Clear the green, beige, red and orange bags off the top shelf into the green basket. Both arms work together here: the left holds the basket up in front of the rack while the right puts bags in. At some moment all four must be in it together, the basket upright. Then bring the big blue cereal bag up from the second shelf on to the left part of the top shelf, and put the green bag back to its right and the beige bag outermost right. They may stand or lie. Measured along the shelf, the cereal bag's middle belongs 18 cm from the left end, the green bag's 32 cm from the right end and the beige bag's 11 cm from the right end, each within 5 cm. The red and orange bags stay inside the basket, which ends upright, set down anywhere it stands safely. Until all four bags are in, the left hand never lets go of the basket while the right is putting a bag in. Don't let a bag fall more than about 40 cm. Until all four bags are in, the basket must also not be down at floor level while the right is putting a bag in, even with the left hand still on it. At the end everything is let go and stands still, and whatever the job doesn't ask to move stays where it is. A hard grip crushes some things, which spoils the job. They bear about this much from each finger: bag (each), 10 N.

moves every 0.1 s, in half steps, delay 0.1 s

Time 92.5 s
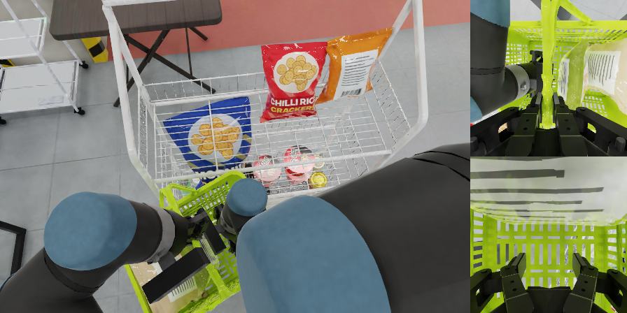C565 R493714287484598490448501586058 L479649276524596514420527447011

R516468512506500493500
R515470514505500495500
R510478509
R510478511503500497500
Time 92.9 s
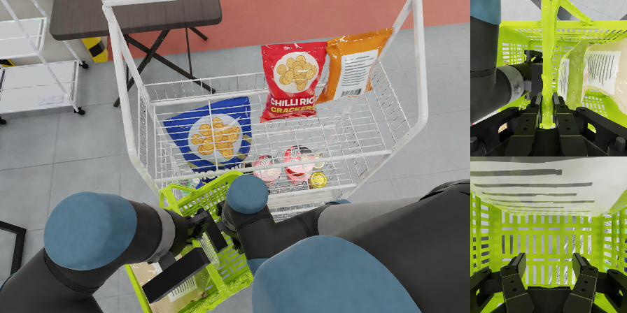C565 R496710289488599492448501586058 L479649276524596514420528447011

R512476511503500495500
R516470512506500493500
R516468512506500493500
R510478511
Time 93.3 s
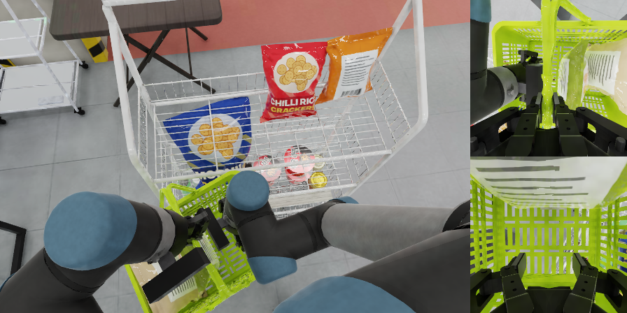C565 R498705290492599494449501586058 L479649276524596514420528447011

R508476508
R508474508502500499500
R512466511
R511468513505500497500
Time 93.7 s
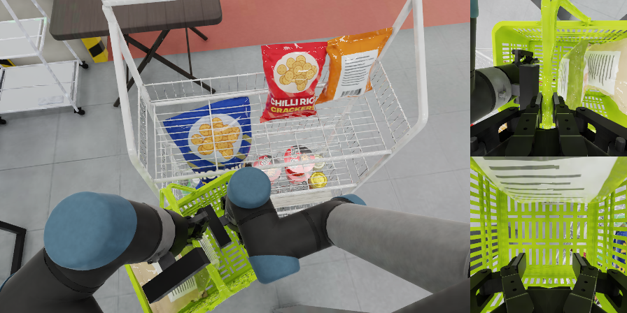C565 R500701291493600495449501586058 L479649276524596514420528447011

R508474510
R508472510
R506470510
R508464510
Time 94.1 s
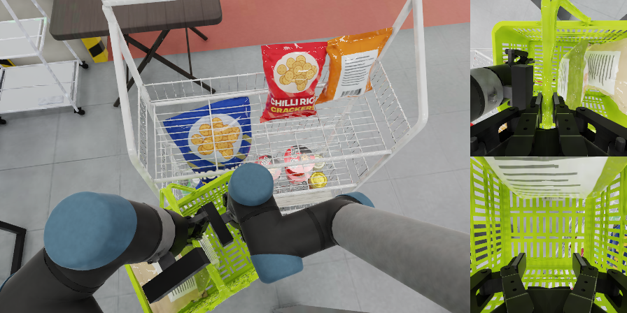C565 R501697292494600496449500586058 L479649276524596514420528447011

R508464510
R508466510
R506468510
R506466510
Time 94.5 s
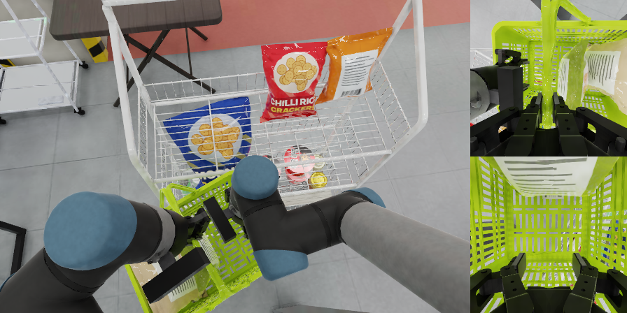C565 R503691293494600496449500586058 L479649276524596514420528447011

R508464510
R508464510
R508468510
R508466510
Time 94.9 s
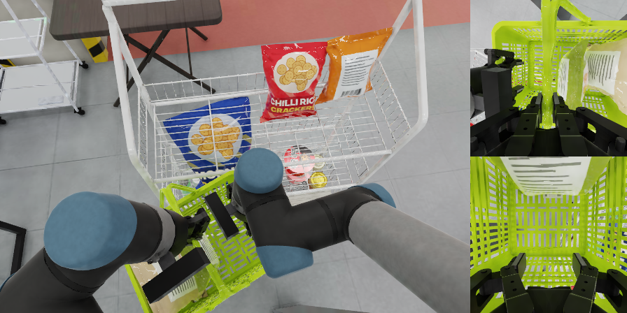C565 R504685293494600496449500586058 L479649276524596514420528447011

R508466510500498500500
R508464508500496500500
R508464510
R508464510501496502500
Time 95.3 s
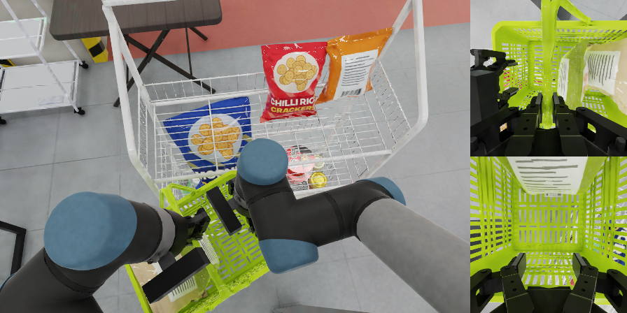C565 R505680294494600495447501585058 L479649276524596514420528447011

R504474509
R504474507
R504470507501496502500
R506462508501494502500
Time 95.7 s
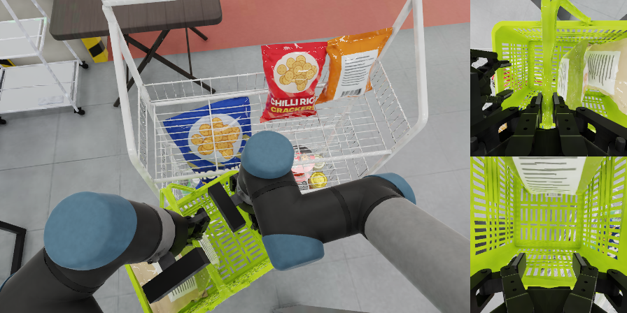C565 R506676295493600495446501584058 L479649276524596514420528447011

R506462508501494504500
R506464508501496502500
R506468508501496504500
R506470508
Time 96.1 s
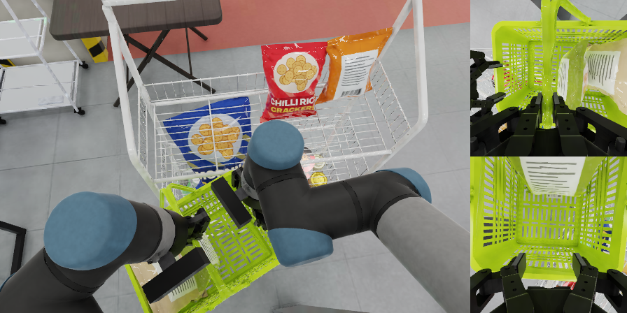C565 R507670295492600495443500582058 L479649276524596514420528447011

R506472508500496502500
R504474507
R504476507501496502500
R504478507
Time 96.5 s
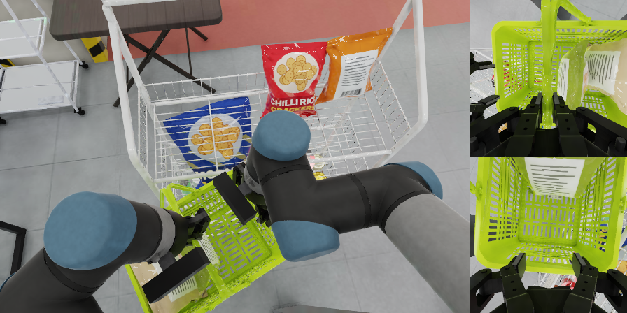C565 R508666296491599494441500581058 L479649276524596514420528447011

R504480507501496502500
R503482505
R503482505
R503484505501498502500
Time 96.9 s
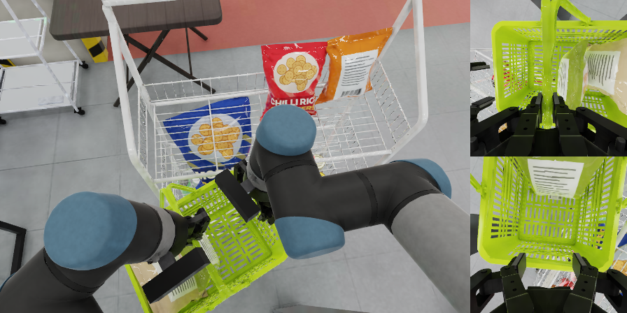C565 R508663296490599493440499580058 L479649276524596514420528447011

R502484507
R502486507
R503486505
R503490505
